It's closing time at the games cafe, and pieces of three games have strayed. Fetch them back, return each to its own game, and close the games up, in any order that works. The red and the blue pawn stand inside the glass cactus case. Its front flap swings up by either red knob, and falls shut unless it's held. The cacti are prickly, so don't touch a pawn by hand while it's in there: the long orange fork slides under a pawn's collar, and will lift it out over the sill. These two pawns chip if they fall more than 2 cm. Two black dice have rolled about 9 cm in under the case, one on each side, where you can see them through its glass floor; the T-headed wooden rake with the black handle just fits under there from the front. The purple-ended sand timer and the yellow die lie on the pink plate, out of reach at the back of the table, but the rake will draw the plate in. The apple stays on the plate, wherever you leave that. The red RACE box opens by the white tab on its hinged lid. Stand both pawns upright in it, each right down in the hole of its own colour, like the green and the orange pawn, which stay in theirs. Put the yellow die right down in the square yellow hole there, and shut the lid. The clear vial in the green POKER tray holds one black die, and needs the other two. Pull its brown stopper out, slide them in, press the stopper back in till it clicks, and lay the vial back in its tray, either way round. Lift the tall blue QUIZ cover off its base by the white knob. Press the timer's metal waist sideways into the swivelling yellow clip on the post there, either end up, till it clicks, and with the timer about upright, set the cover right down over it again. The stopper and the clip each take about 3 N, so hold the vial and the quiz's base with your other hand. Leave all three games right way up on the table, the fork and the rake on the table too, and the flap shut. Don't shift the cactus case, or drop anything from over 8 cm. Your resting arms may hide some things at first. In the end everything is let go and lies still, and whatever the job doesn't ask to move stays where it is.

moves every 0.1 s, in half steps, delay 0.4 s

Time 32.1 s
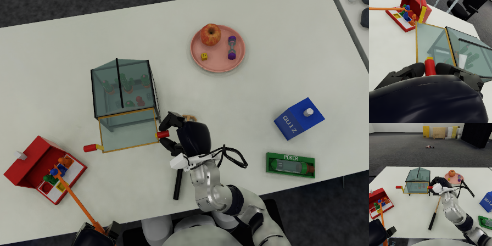C574 R486645284416552518492456590016e540656241 L445672223485597517573499568014e448634159

L499508504
L499512504
L498514503
L498514503
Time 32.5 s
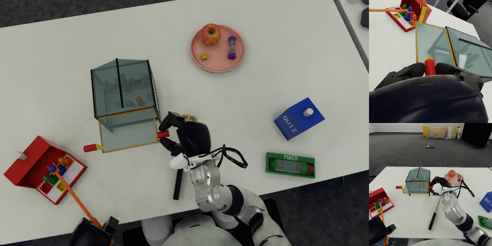C574 R486645284416552518492456590016e540656241 L443674225485598516573500569014e446635161

L498514503
L498514503
L499510502
L500504503
